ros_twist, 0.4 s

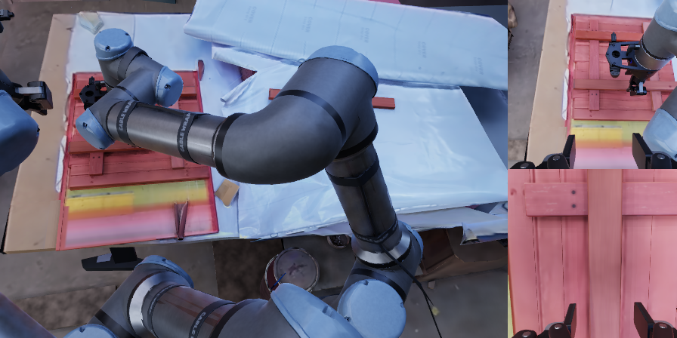R 566 197 93, 0 4 -100, 100 0 0, 56. L 374 312 428, 47 -2 -88, 2 -100 3, 55. Camera -73 47 908, 51 -17 -84, -17 -98 9

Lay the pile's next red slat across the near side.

right_twist: {linear: {x: 0.000, y: 0.000, z: 0.031}, angular: {x: 0.00, y: 0.00, z: 0.00}}
right_gripper: {position: 0.056}
left_twist: {linear: {x: 0.000, y: 0.000, z: 0.000}, angular: {x: 0.00, y: 0.00, z: 0.00}}
left_gripper: {position: 0.056}
